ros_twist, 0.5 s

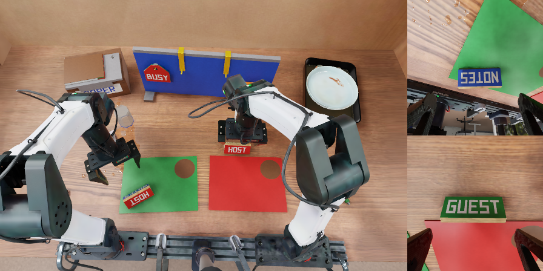R 302 -112 69, -2 -1 -100, -3 -100 1, 94. L 187 229 97, -30 -18 -94, 50 -87 0, 94. Camera -47 1 799, 45 0 -89, 1 -100 1

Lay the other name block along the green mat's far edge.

right_twist: {linear: {x: -0.010, y: -0.004, z: -0.002}, angular: {x: -0.02, y: 0.06, z: 0.00}}
right_gripper: {position: 0.095}
left_twist: {linear: {x: -0.006, y: -0.006, z: -0.012}, angular: {x: -0.04, y: 0.08, z: 0.02}}
left_gripper: {position: 0.095}
